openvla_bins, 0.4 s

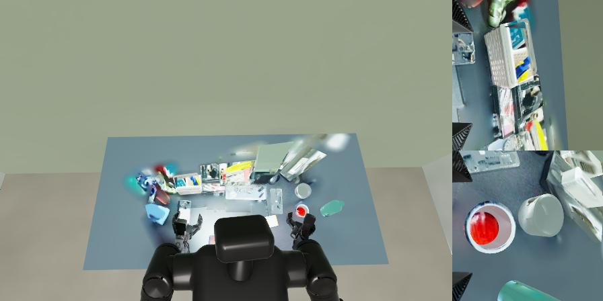R 420 374 1402, 27 -27 92, 91 38 -15, 103. L -194 335 1347, 10 -51 85, 99 12 -4, 103. Camera 1516, 0 -39 -92

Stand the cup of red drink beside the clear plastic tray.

136 120 154 126 130 127 255 128 128 128 128 128 128 255
